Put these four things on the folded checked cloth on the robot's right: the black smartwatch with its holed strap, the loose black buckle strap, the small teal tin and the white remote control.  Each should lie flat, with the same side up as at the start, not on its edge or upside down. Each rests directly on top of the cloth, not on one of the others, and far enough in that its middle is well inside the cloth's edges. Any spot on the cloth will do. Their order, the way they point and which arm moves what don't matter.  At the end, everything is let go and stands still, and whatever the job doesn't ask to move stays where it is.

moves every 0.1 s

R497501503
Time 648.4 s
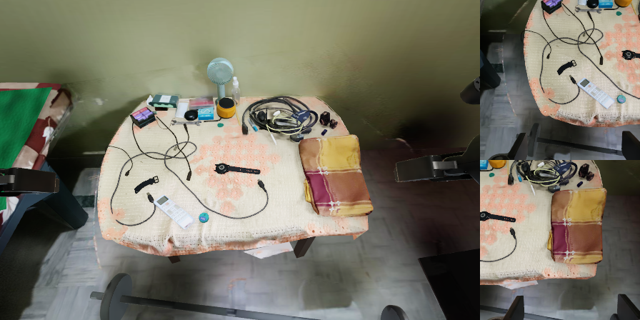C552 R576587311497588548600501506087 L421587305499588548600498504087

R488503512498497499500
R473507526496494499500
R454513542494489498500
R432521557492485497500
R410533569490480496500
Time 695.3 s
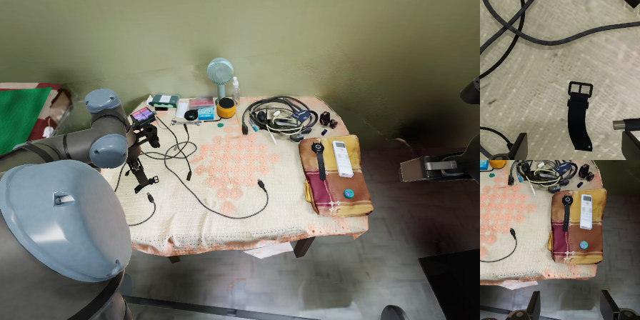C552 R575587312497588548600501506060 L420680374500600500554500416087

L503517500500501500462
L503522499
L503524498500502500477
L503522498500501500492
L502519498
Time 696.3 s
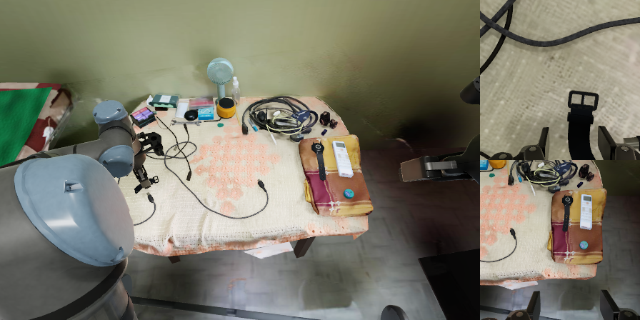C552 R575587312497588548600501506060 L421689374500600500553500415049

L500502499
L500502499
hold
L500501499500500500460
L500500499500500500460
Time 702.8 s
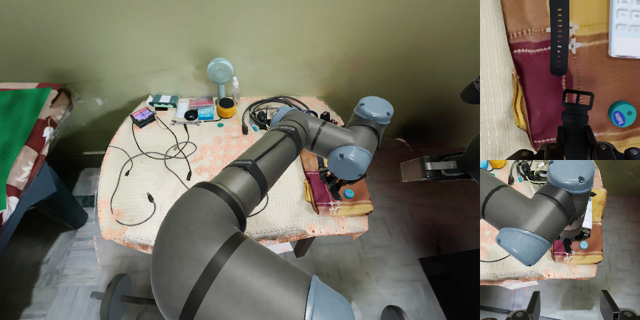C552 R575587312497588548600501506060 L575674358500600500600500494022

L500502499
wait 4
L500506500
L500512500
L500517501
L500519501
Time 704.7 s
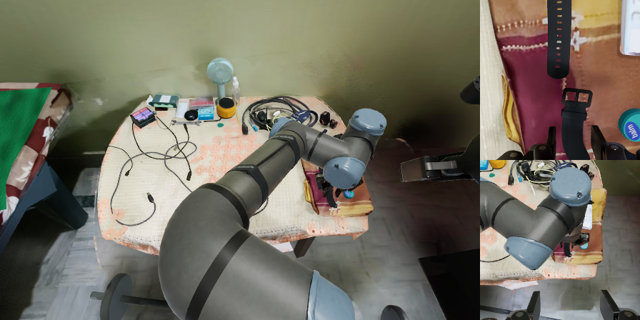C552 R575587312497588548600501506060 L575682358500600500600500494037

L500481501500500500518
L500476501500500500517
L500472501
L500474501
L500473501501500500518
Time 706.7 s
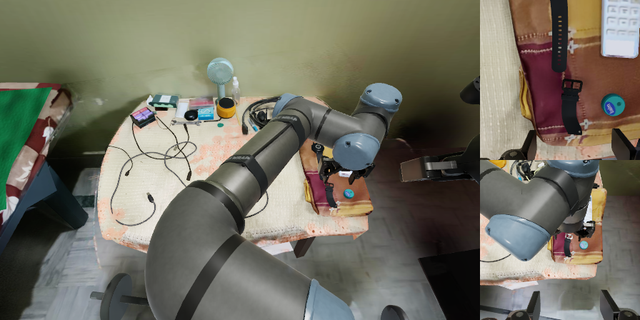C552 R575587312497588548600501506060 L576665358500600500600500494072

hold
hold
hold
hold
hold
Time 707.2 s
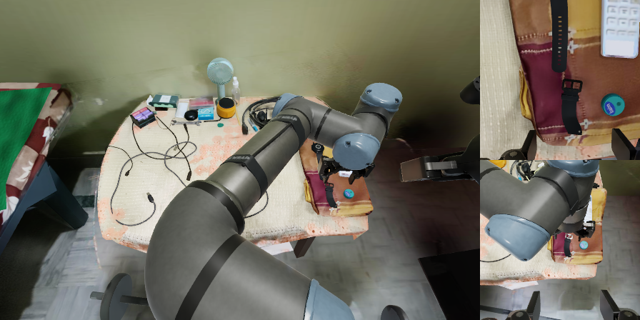C552 R575587312497588548600501506060 L576665358500600500600500494072

hold
hold
hold
hold
hold
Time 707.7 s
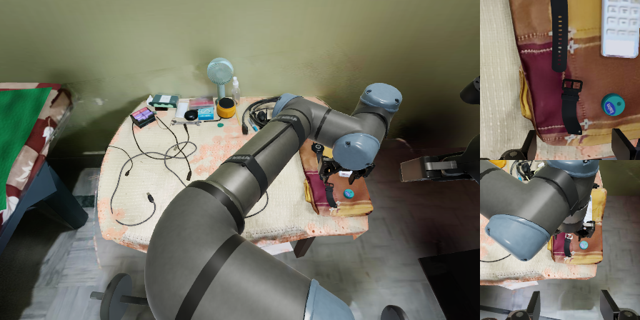C552 R575587312497588548600501506060 L575665358500600500600500494072

hold
hold
hold
hold
hold
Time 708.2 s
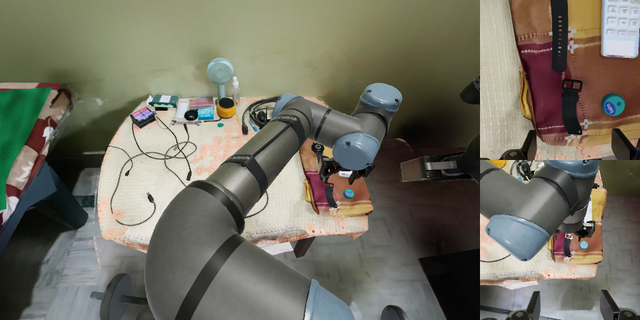C552 R575587312497588548600501506060 L575665358500600500600500494072

done
